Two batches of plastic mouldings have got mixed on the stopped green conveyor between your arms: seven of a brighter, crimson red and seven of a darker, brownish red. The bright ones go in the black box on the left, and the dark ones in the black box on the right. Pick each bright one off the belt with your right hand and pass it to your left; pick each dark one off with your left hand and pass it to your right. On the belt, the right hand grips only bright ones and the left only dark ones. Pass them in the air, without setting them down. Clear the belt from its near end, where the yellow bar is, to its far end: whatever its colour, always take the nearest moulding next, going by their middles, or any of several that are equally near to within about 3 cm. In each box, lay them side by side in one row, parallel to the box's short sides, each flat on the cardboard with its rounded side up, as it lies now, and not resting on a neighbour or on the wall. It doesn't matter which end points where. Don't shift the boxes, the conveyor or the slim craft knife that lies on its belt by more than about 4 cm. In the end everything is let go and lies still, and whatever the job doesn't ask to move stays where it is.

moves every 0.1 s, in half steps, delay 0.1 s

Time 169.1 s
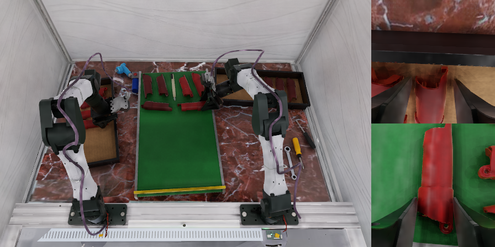C559 R516723407413547485485503599040 L414733390520598504523499403045

R500504500498500499477
R500504500
R500488500 L497482500
R500472500 L497468500
R496434495500504500490 L500424500500496500500
R493396490501508498490 L504380501500494500500
R481394472501520498490 L526354504503470502529
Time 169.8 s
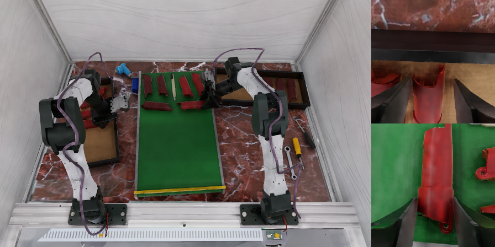C559 R516721407413547485485504599040 L415731390521598503523498403045

R470388459503530500490 L549350501503448502529
R460400446506540499490 L574374487499428502521
R443418456513546499490 L581398484497416500500
R430442457514558498490 L575420482496406502500
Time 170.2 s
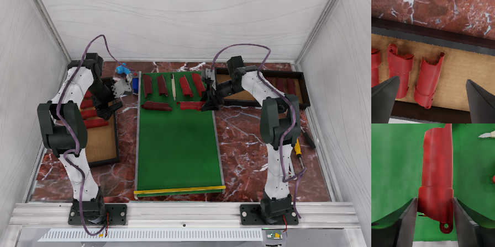C559 R515710397412547493497509600040 L423713392521597509541500409074

R426454456514572498490 L565428488496398505500
R421454455516584499490 L562428493501396506500
R415444461520594502490 L560428499504394508500
R416440469523600506490 L561436497506394509500
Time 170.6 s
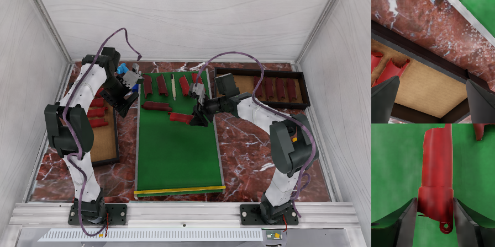C559 R504711380416553513521510597040 L437707389518598512574495433074

R424444475521604508490 L563438499509394509500
R435452478520606510490 L562446500510394510500
R444458479519608511490 L560450499510392510500
R455462484518604513490 L560456499510392510500
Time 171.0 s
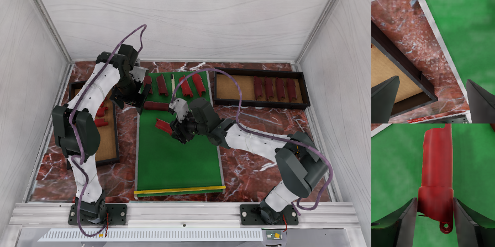C559 R489710365429556542552503585040 L451702387510598515596495471074

R463464493519598514490 L560466499510392510500
R477466518517584515490 L558484498507394510500
R484466533517570515490 L554500497505398514500
R499462536515550513490 L542524496505414514500
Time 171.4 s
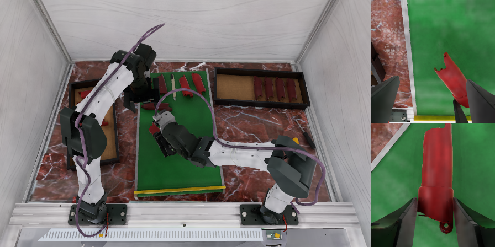C559 R480711358446556564576499565040 L464698383502598519599495515074

R504458532515538513490 L531538495508428513500
R504458528513526512490 L511548495509450511500
R499458522513520512490 L500556500511466513500
R496458519513516512490 L494536515516480509500
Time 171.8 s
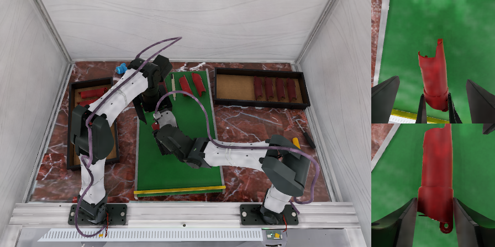C559 R481711360454554571583499555040 L472706377493599512591501542074

R496458519512516511490 L493512527523486506500
R494460518512516511490 L494490533524490505500
R494460518512516511490 L491480533524494505500
R494460518513514512490 L491472530523494506500
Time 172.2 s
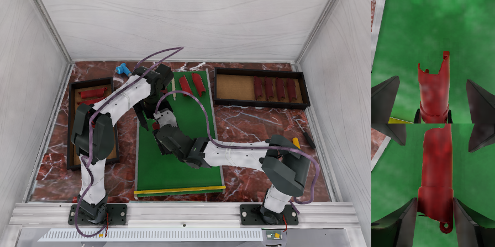C559 R481711360455554571584499554040 L472713376492599510588503547074

R494460518512514511490 L487472528520496507500
R495460516512514511490 L485472524519496508500
R495460516512514511490 L485474524519496508500
R494460518512514511490 L485474524519496508500
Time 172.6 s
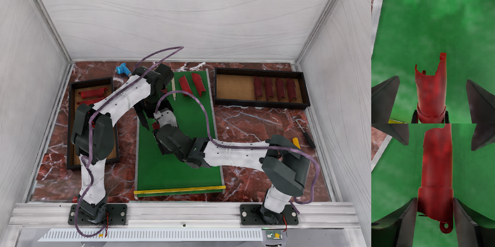C559 R481711360455554571584499554040 L472713377492599511588502548074

R494460518512514511490 L485474524519496508500
R495460516512514511490 L485474524519498508500
R494460518512514511490 L485474524519498508500
R494460518512514511490 L488474521517498507500
R494460518512514511490 L489478519515498506500
R494460518512514511490 L490480517513498507500
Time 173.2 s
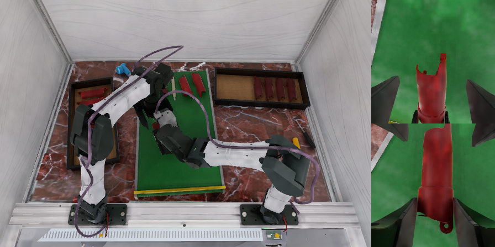C559 R481711360455554571584499554040 L472712378491599514588501548074

R494460518512514511490 L489480519513498507500
R494464515513512509490 L488480516513498507500
R497472510511510508490 L487480518513498507500
R498480506508506506490 L490480517513498507500
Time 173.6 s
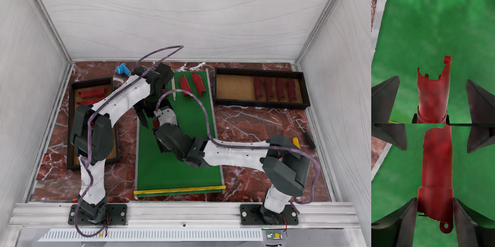C559 R481709362457551574586499551040 L472712378491599514588501548074

R498484506505506506490 L489480519513498507500
R498484506505504506490 L490480517513498507500
R498484506505504506490 L490480517513498507500
R496486505505504504490 L490480517513498507500
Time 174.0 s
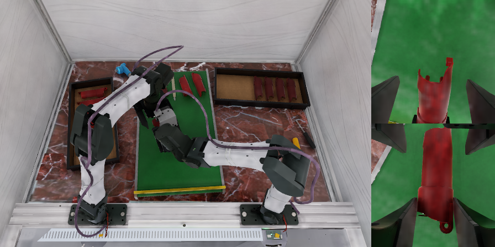C559 R481708362457551575587499550040 L472712378491599514588501548074

R499486504505504504490 L488480516513498507500
R498486503505502504490 L487480518513498507500
R498488503505502504490 L490482517512498504500
R498488503505502504490 L491482516510498503500
R498488503505502504490 L492482514510498503500
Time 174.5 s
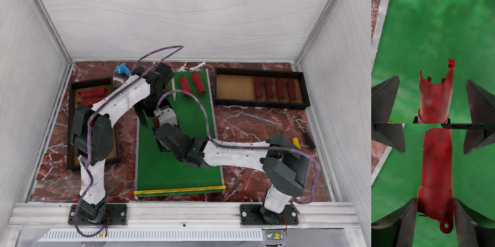C559 R481708362457550575587499550040 L471711378490598515588502548074

R498488503505502504490 L492484514510498503500
R498488503505502504490 L495484514510498503500
R498488503 L492486514509498504500
R499490502 L492486514509498504500
R500494500 L492486514509498504500
R500496500 L492486514509498504500
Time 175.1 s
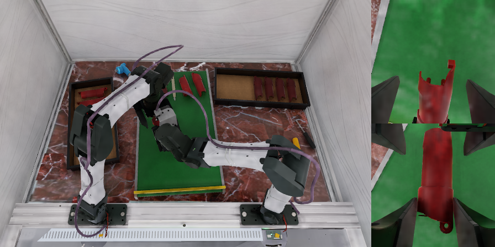C559 R481707362458549576587500549040 L471711378490598516587501548074

R500496500 L493486513508498503500
L493486513508498503500
L493486513508498503500
L495488516507498500500
L496490519504496498500
L497490518
L500490517
L498496513
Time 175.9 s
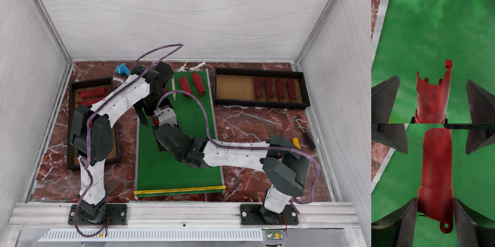C559 R480707363457548577587500549040 L472710379490598517587500549074

L497498510
L497498510
L497498510
L496498509
L496498509
L496500509
L496500509
L496500509
L496500509
L496500509
L497500508
L495502506
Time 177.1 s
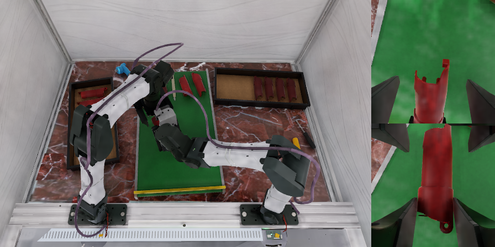C559 R480706363457548577587500549040 L472709380491598518587499549074

L495504504
L496506502
L496506502
L496506502
L496506502
L496506502
L499504502
L500504500
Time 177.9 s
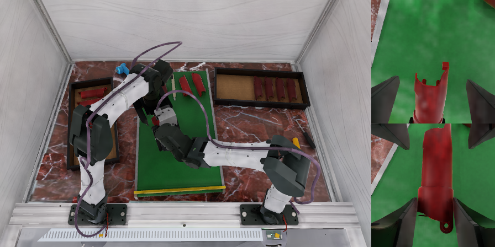C559 R480706363457548577587500549040 L472709381491598518587499549074

L500504500
L500504497
L500504497
L500504497
L500504497497500500460
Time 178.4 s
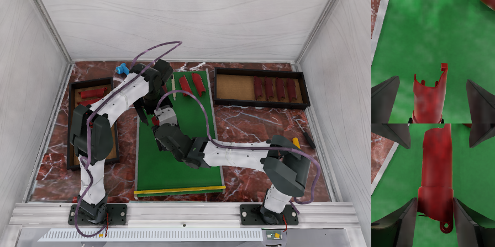C559 R480706363457548577587500549040 L472709381491598518587499550074

L500504497497500500460
L500504497497500500460
L501504498500500500479
L501504498500502500480
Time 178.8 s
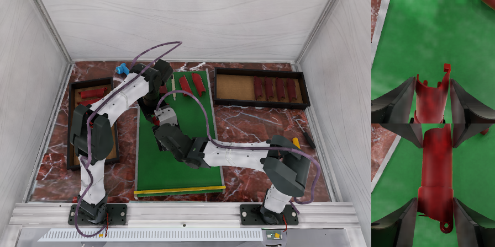C559 R481706363458548577588499548040 L471709381491598518587499550037

L501504498500502500480
L501504498500502500480
R498500499499498502525 L501504498
R498500499499498502525
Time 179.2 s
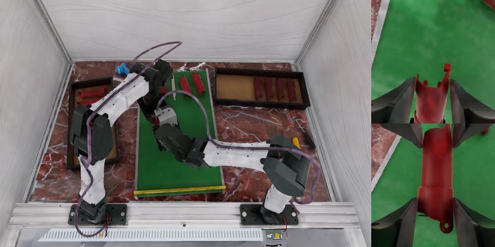C559 R481706363458548577588499548041 L471709381491598518587499550037

R498500499499498502523 L501504498
L501504498
L501504498
hold
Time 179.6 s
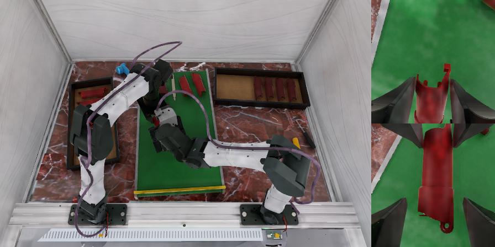C559 R481706363457548577587500549064 L471709381491598518587499550037

hold
R509500487 L500504497
R516498475 L500502497
R543486444498498499500 L493496510
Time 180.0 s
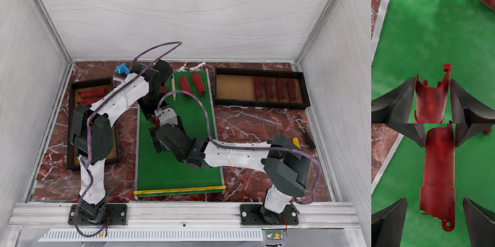C559 R481706362457548576587500549064 L471710381491598518587499550037

R560474420498496499500 L485490524
R594468449495478494510 L462482532500520500490
R615468492491464491510 L441472534500540500490
R619484537489452485507 L424470519497564500490
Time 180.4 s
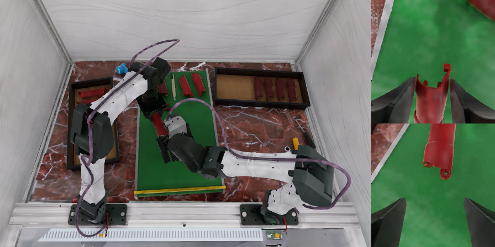C559 R489700352449546572582503557070 L469709384491598518588499547037

R612500554486442478500 L421468510498582499490
R591516548486428472500 L426468501502594497490
R580526540481416472500 L429466493505600494490
R572512544482410474500 L429464488507602493490
